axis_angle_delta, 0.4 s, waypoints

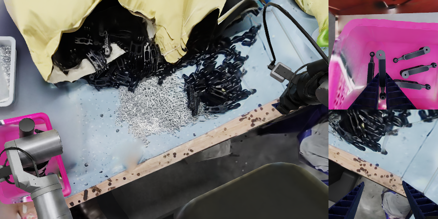R 249 -405 132, 23 12 -96, 46 -89 0, 80. L 368 405 83, 1 46 -89, 100 -4 -1, 14. Camera 185 28 1095, 18 -8 -98, -42 -91 0

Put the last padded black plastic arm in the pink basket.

right position: 0.0 0.0 0.0; gripper: 8.0
left position: 0.7 -0.4 -0.3; rotation: 0.05 -0.70 -0.71 0.9; gripper: 0.0
